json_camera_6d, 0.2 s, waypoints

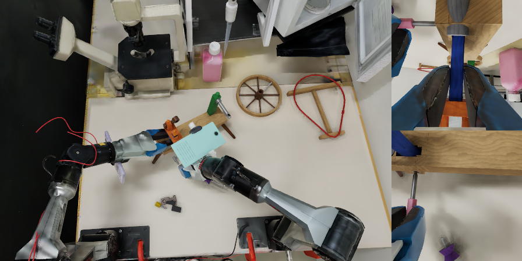R -33 115 904, -40 -3 91, 82 -46 34, 12. L -81 23 866, 70 -13 71, -48 -81 33, 16. Camera 984, -1 -32 -95
{"right": {"position": [-0.033, 0.115, 0.904], "rotation": [-0.408, -0.888, -0.211, 0.819, -0.458, 0.345], "gripper": 0.012}, "left": {"position": [-0.081, 0.023, 0.866], "rotation": [-0.533, 0.568, 0.627, -0.482, -0.813, 0.327], "gripper": 0.016}}

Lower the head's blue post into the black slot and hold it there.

{"right": {"position": [-0.037, 0.110, 0.907], "rotation": [-0.412, -0.889, -0.198, 0.819, -0.457, 0.348], "gripper": 0.000}, "left": {"position": [-0.079, 0.025, 0.866], "rotation": [-0.535, 0.570, 0.623, -0.474, -0.813, 0.337], "gripper": 0.000}}
